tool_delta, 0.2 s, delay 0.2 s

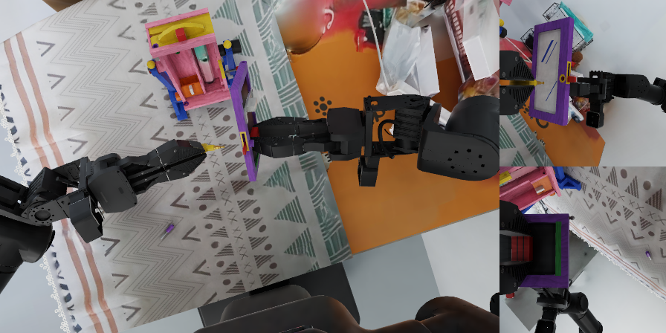R 22 589 49, -97 22 -3, -15 -74 -66, 32. L -87 570 22, 91 21 37, 18 60 -78, 6. Camera 808, 1 100 -1, 100 -1 0

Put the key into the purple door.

R500500500500500500468 L511494513501503504494
